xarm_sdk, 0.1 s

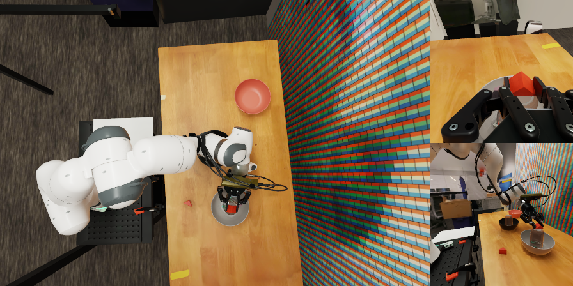R 580 -64 135, -10 -91 -41, -99 10 1, 40. Camera 502 87 1246, 0 11 -99, 100 1 1
arm.set_servo_cartesian([579.7, -63.8, 135.2, 179.3, -66.1, -95.2])
arm.set_gripper_position(389)

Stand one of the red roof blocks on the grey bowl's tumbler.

arm.set_servo_cartesian([581.8, -63.8, 135.1, 179.5, -66.2, -95.5])
arm.set_gripper_position(0)
